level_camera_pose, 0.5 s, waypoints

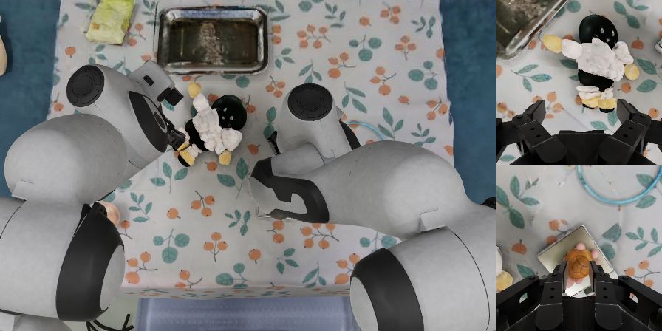R 95 1183 418, 0 100 3, 77 2 -64, 26. L -167 1158 507, 26 94 22, 66 0 -75, 85. Camera 1278, 0 94 34, 100 0 0
R524796355500600503577502436026 L458790377526594522566500425085

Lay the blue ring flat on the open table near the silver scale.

R543807377500600500586500449026
